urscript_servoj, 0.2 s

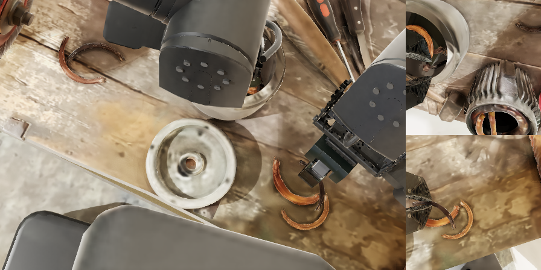R joints -115 -36 127 -115 60 -68 22, 309 -208 65, -6 -14 -99, -89 45 -1, 5. L joints -100 18 -100 -109 -80 -73 -37, 446 -11 120, 48 -10 -87, 87 10 47, 23. Camera 121 56 840, 23 -11 -97, 29 -94 17
servoj([-1.9993, -0.6325, 2.2099, -2.0117, 1.0503, -1.1833, 0.3866]) # right
rq_move(241) # right
servoj([-1.7529, 0.3140, -1.7458, -1.8974, -1.3877, -1.2663, -0.6461]) # left
rq_move(192) # left

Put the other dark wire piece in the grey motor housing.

servoj([-2.0462, -0.6042, 2.2216, -1.9544, 0.8931, -1.1558, 0.4603]) # right
rq_move(255) # right
servoj([-1.8169, 0.3477, -1.7949, -1.8892, -1.2530, -1.2479, -0.6602]) # left
rq_move(190) # left
